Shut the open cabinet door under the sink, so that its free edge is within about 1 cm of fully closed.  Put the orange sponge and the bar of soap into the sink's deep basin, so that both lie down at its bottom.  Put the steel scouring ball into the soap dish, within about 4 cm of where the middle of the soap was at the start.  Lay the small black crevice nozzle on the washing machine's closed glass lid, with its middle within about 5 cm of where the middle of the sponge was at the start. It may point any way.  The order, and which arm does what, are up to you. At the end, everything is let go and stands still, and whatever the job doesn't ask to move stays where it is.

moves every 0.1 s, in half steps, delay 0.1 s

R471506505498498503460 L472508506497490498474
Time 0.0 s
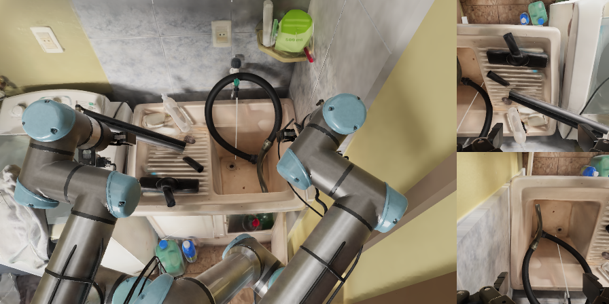C555 R552660373497587549400501492088 L420659368498588548400500496088

R441512509496494507460 L445516511494480494474
R394522516492490512460 L398530521489462488474
R353530523491484518490 L360540530485448483490
R320536526488482521460 L330550537482438481488
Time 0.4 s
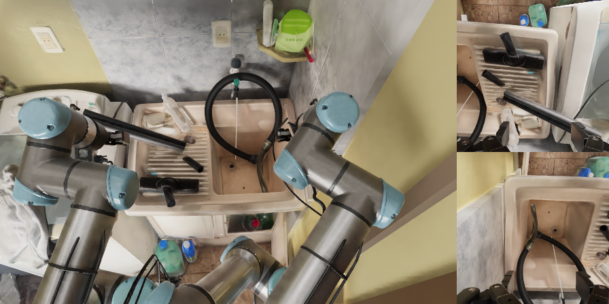C555 R546661374494588547400498490068 L414661369497589546401502488069

R300540527487480523460 L311556541479430477500
R289542529486478524460 L301558541479426477500
R285544528485478523460 L293560541479424477500
R282544529485478523463 L291560542478424476500
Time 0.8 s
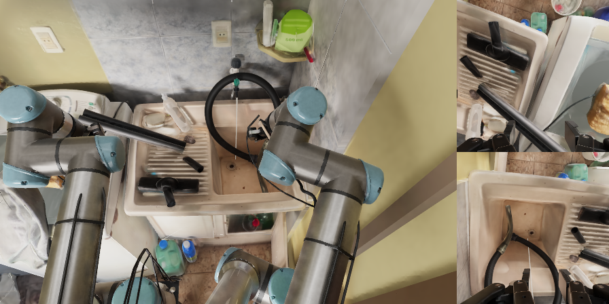C555 R527664377484589543402490484038 L396666373493592538407508465062

R279544530485478523477 L291562542478424476500
R278542529486478524490 L291562542478424476500
R277542530486478524493 L292564540478424476500
R278542529486478524500 L292566540478422476500
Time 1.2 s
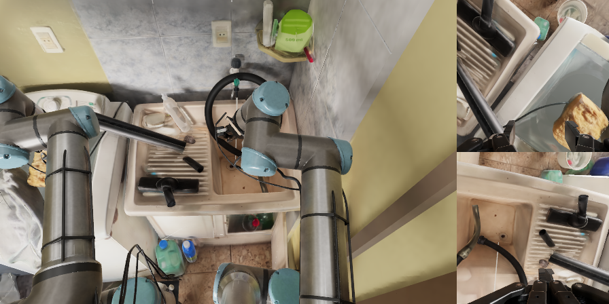C555 R498671382470589534406478475001 L368674379493596525426512434063

R278542529486478524500 L292566540478422476500
R278542529486478524500 L297576536479424477500
R278542529486478524500 L299586533481426478500
R279544527485476526500 L308602527486430481500
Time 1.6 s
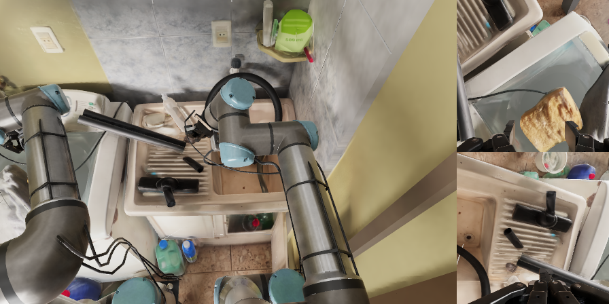C555 R472676385458587526411467468000 L343682384496599514452511413063

R277546526485476526500 L314616521490436486500
R279548522485476526500 L324628516495442489500
R280552521486478524500 L333636510497446493500
R280554518483484522500 L356624508499454494500
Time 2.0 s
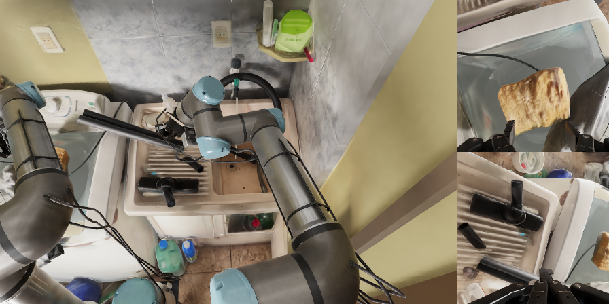C555 R445681389447583516419455462000 L321695386500600509478508403063

R281558516482488520500 L377612505501460496500
R282562512479496517500 L414578503501472498500
R283566510477502513500 L446550503501482498500
R285570507475506512500 L470528502500490500500
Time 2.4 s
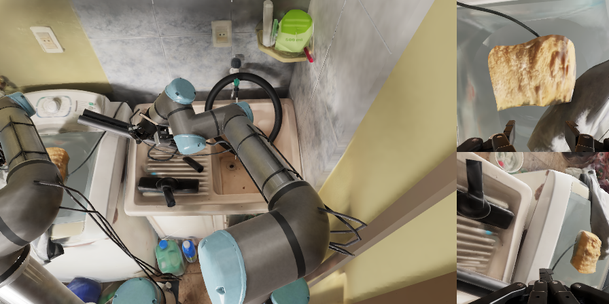C555 R423687391440580508425447461000 L307708387500600508494508401063

R285572502473510511500 L484514502
R286576501473510511500 L492506502
R288578499472512510500 L494504501
R289580497472512510500
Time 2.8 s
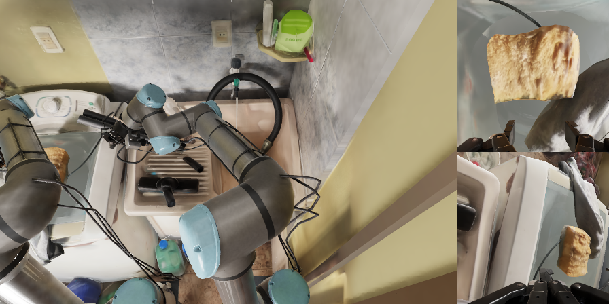C555 R394696392436577501427439470000 L304711387500600508498508400063

R290582496473512508500
R291580494473512508500
R294580494475512510500
R320570494477510509500
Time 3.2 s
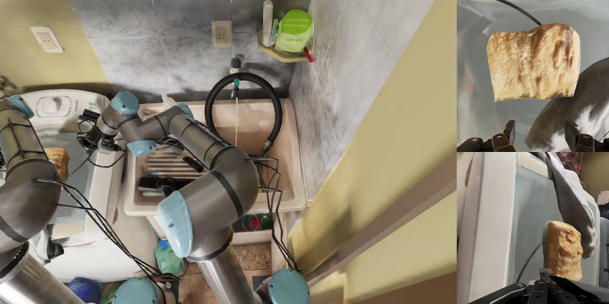C555 R369706392433574496428433481000 L303711387500600508499508400063

R345562496480508508500
R392544496487506506500
R430528497491504503500
R461516498
